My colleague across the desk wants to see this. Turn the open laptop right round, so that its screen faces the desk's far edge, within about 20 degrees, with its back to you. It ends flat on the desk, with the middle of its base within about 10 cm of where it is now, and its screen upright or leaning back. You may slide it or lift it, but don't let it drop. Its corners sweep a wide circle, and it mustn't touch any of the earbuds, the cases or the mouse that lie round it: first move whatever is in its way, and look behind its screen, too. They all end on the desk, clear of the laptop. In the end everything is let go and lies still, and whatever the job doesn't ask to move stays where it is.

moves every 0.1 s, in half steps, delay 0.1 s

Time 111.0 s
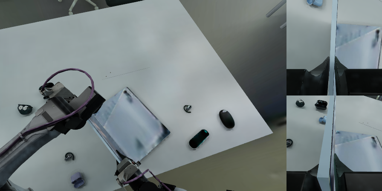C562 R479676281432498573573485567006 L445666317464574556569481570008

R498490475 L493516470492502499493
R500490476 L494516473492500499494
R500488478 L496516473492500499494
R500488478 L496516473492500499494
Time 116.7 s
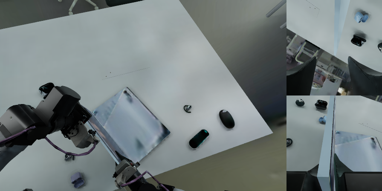C562 R478676280432498573573483567006 L443652313513587548433544440056

R500490478
R500490478
R500490478
R500490478
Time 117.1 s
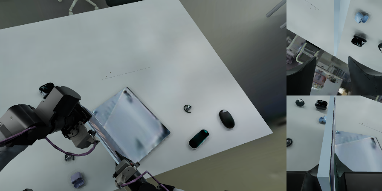C562 R478676280432498573573483567006 L443652313514587548433544440056

R500490478
R500490478
R500490478 L502514500492502499495
R500490478 L504526503484504497495
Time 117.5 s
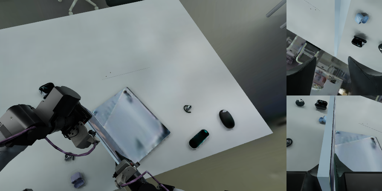C562 R478676280432498573573483567006 L443652313514587547433544440055

R500490478 L508548503470506495490
R500490478 L507568507460510495493
R500490478 L514580512455512492490
R500490478 L520578513453514488493
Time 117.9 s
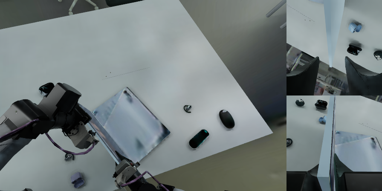C562 R478676280432498573573483567006 L444659313517592534432536436044

R500490478 L523568510456516487491
R500490478 L523564510458516487494
R500490478 L523554510463514488493
R500490478 L519546509469512489500
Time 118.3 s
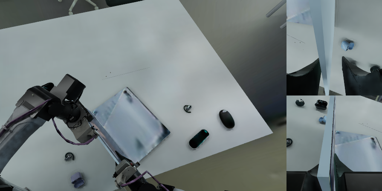C562 R478676280432498573573483567006 L445669313522597513430525433034

R500490478 L515528509479508490500
R500490478 L509512508489504492500
R500490478 L507504509495502495500
R500490478 L503504509
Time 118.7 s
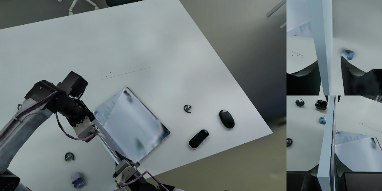C562 R478676280432498573573483567006 L447675313526597500427520434030

R500490478 L500504510496498497470
R500490478 L498504510496498499470
R500490478 L499506508496498499487
R500490478 L497506506498498500495
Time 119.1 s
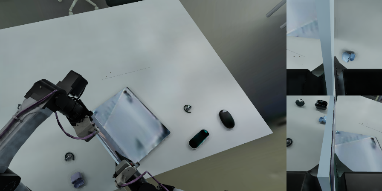C562 R478676280432498573573482567006 L448674314527596499427520435006

R500490478 L497506506498498500495
R500490478 L495506505498498502495
R493478479500492500495 L496494501496490501495
R489468478498488500495 L494480499496482501495
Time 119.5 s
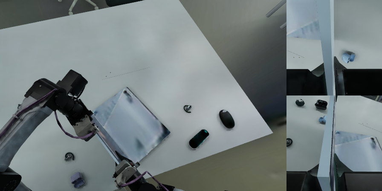C562 R478676280432498573573482567006 L448674314528596498427520435006

R487458480498484502495 L494470499496476499495
R483450479499480504495 L492460497496470497494
R486450475501476506494 L493462491498468498494
R487452471503472507494 L490464484500466498494
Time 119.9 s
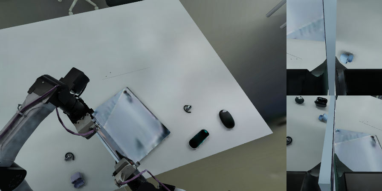C562 R479676281432501574572483567006 L448674314527596494428516433007

R492454464503466507494 L490466474500460498494
R497456459503460507494 L489466466500456498494
R502456454505454507494 L488466451500448498494
R503454448505446509494 L484466440500444500494
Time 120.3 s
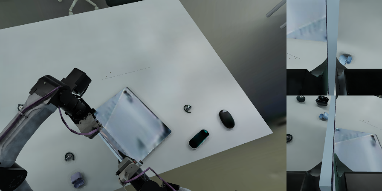C562 R481676281430503572570483569007 L450674313527596495430516430007

R505454444505440509494 L480466428500438500494
R510454441505438509494 L481466422500438502494
R514454441505436509494 L485466420498438502494
R517454444507438509494 L490466423500440500494
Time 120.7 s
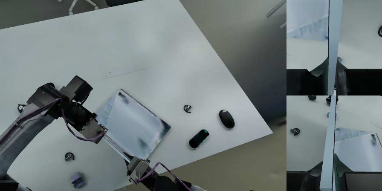C562 R487676278420504560559484579007 L451674306528596500444516419007

R519454444507438509494 L496466426502440498494
R521456445509438510494 L496466426502440498494
R523456447509438510494 L500466429503440496493
R525456449511440508494 L504468430503442494494
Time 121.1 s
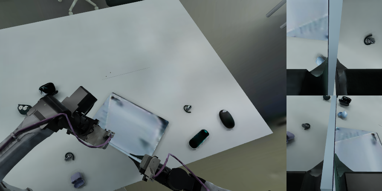C562 R493676277410504544543486589007 L453673298525597504460514410007

R528456452511440508494 L506468430503442494493
R530456452511440508494 L510468431503444494493
R532458453511438508494 L515468434503444492493
R534458453512440510494 L517468434504444490493
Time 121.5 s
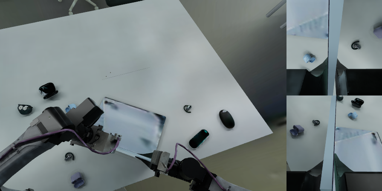C562 R499676277404504528527488595007 L456673291521597509477514404007

R538458456512440510494 L521468437504446488493
R539458458513442508494 L524468439504448488493
R541458460513442508494 L528468444504448487493
R541458462515442509494 L531468448506448487494
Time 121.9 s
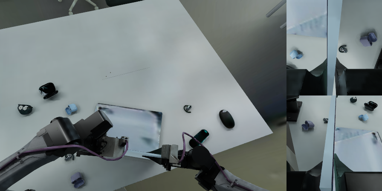C562 R505676277401504512512489599007 L460673284518598512492514401007

R542460468515444509494 L534470455506448489494
R541460474515444509494 L535470463508448491494
R535468484515446509494 L534476469508450491494
R533476487515450509494 L531484475508452489494
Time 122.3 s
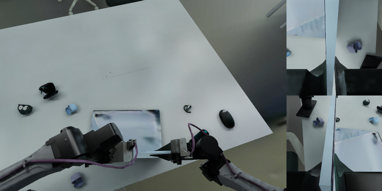C562 R513675278400502493493490599007 L467673277516597515510514401007

R521476481515458509494 L520484479508460489494
R521480481513462506494 L517488481506466491494
R521484483512466504494 L519492481505468493494
R517484483512468504494 L517492485505472493493
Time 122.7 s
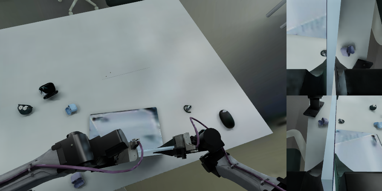C562 R515675280401500483483488598007 L470673274515597518521515403007

R517488483512472504494 L514494486503474494493
R516490487510474502494 L516498487503476494493
R515490484510476502494 L514498488503480494493
R512490486512484502494 L510502489507488497493
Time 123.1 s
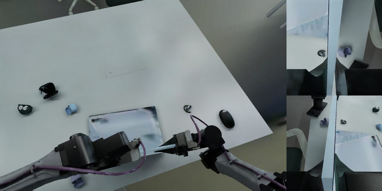C562 R516675281402499479479487597007 L471673273515597519525515404008

R510490488513490504494 L508508491511496498493
R510492489515496505494 L506514491512504500493
R510492491517502505494 L504518490516510503493
R510492491515502505494 L503518492512506504493
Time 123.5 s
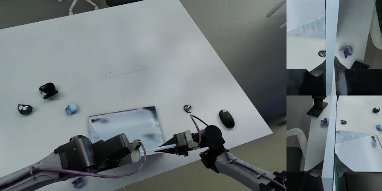C562 R517675281402499478479486597007 L471673273515596522524517405007

R509492495515500505494 L503518496509504506493
R509492497513500504494 L502516498508500503494
R509492497513500504494 L502516498508500503494
R509492497512500504494 L502516498508500503494
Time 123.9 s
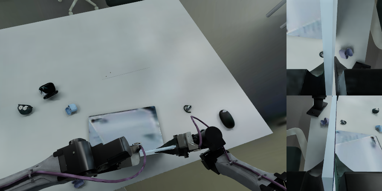C562 R517676280402499478479485597007 L472673272516596523522519404007

R508492499512500504494 L502516500508500503494
R508492499512500502494 L502516500508500503494
R508492499510500502494 L502516500508500503494
R508492499512500504494 L502516502508500503494
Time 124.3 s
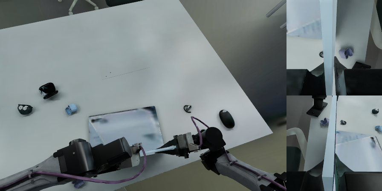C562 R517676280402499478479484596007 L472673272516596523522519404007

R508492501510500504494 L502516502508500503494
R508492501510500504494 L502516502508500503494
R508492503508500501494 L502516502508500503494
R508492503508500501494 L501516504508500503494
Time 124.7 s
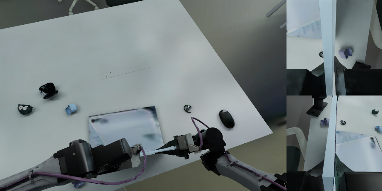C562 R517676280402499478479483596007 L472673271516596523521519404007

R508492503508500501540 L501516504508500503540
R508492503508500503540 L502516502508500503540
R504492501504502503538 L496514499507500505539
R500500498494502499511 L492502499506498503511
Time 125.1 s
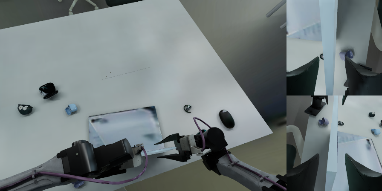C562 R518675280402499478479477595045 L473675272516596524522520404045

R498500500492502499506 L498496498504500501506
R498500500492502499500 L498494498
R498502500492502499500 L500494498
R498502500494500499500 L500494498
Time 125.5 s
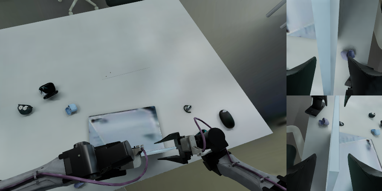C562 R518674280402498478479476595055 L472676272514596526521523405056

R502482498 L481490493501500494500
R505462497 L461484489502502490500
R500434490496502499500 L436474483500502486500
R494410489498502502500 L426464482499504482500
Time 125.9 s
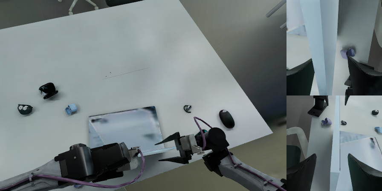C562 R519673278402500478478484596055 L468676271515595526521523405056

R488416498 L442472484496504485500
R492412499505502505500 L442478484494506485500
R498416498 L436486481492508487500
R500414498505502505500 L438484482492508487500
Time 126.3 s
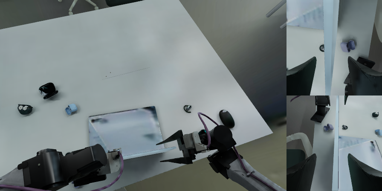C562 R519663276402500478479488597055 L457671268522594527524522405056

R504406499509502506500 L437476479494510485500
R509410497506502503500 L431478476496512485500
R508418499507500505500 L437484479496510487500
R508428501511500506500 L442482480498510489500
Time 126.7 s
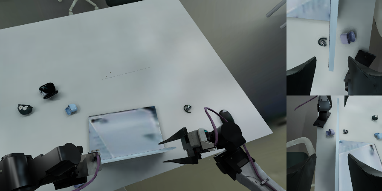C562 R520651275402500479479488597055 L446668266530592527525520405056

R508444503506500503500 L450488482497510493500
R506454503 L456490483497510495500
R504454501507500505500 L464490484497510495500
R504460501507500505500 L476494486496510497500
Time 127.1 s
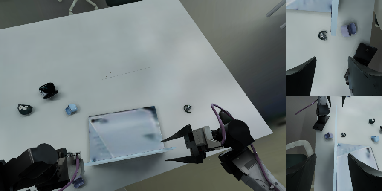C562 R521644275402500480480488597055 L437665264534590527525519405056

R504470501506500503500 L480496489496508497500
R502474502506500503500 L482498489496508499500
R501476504508498503500 L482496489496506499500
R501476504508498503500 L484496489496508497500
